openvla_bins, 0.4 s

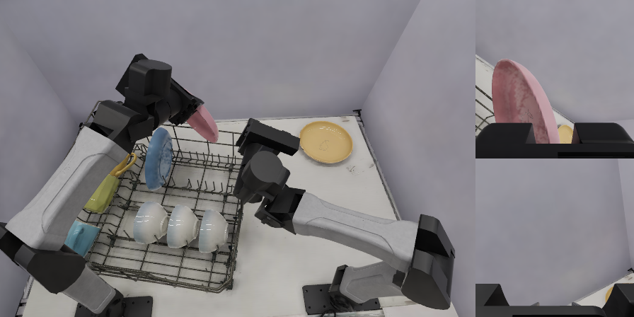R 54 -72 652, 25 -84 49, 93 35 12, 39. L -94 -132 680, 22 -45 87, 64 -60 -47, 8. Camera 844, 0 -57 -82

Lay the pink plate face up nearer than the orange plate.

94 146 133 126 147 100 135 128 128 128 127 127 129 0
